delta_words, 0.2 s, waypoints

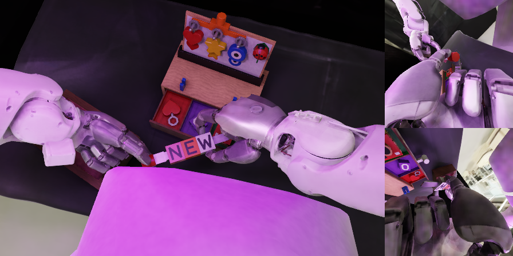R 29 621 150, -48 87 -14, 29 1 -96, 31, tips -49 -75 199, -46 -116 198, -26 -77 97, -6 -78 92, 12 -86 82. L -83 623 114, 80 2 -60, 1 100 4, 18, tips -44 83 193, -43 113 194, -27 81 95, -5 83 90, 13 89 80. Camera 794, 0 96 28, 100 0 0

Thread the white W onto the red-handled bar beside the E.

R right 0 tipaway 0 open 8i500500500 L right 0 tipaway 0 close 18t500500500i500499500m500500500
